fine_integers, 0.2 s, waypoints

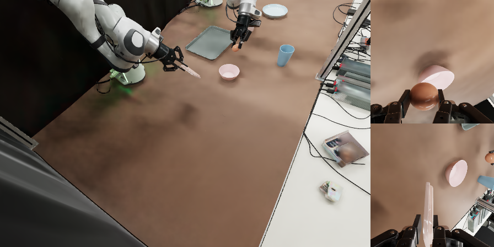R 367 -489 204, 57 42 -71, 25 74 63, 20. L 486 -105 120, 12 -69 -72, 90 -23 37, 45. Camera 853 -1124 863, -36 44 -82, 83 55 -8
36662,-48897,20434,5960,24498,7938,2002,48603,-10522,12017,19953,13470,-3959,4517

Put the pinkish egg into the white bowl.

36669,-48890,20453,5959,24483,7956,27,50081,-14766,11098,19079,14643,-4355,521
